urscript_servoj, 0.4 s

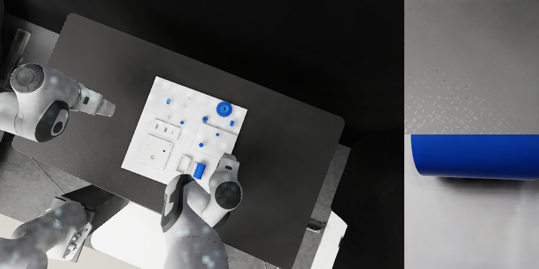R joints 20 15 -10 -160 34 174 -69, 352 -233 35, 0 1 -100, 100 3 0, 77. L joints 7 4 -5 -147 0 151 47, 450 268 142, 0 -1 -100, 0 -100 1, 28. Camera 448 -132 910, 4 2 -100, 35 -94 0
servoj([0.3491, 0.2579, -0.1668, -2.7998, 0.5865, 3.0415, -1.2093]) # right
rq_move(4) # right
servoj([0.1135, 0.0657, -0.0795, -2.5641, 0.0019, 2.6280, 0.8205]) # left
rq_move(164) # left

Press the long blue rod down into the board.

servoj([0.3365, 0.3233, -0.1414, -2.7587, 0.6034, 3.0656, -1.2109]) # right
rq_move(0) # right
rq_move(158) # left
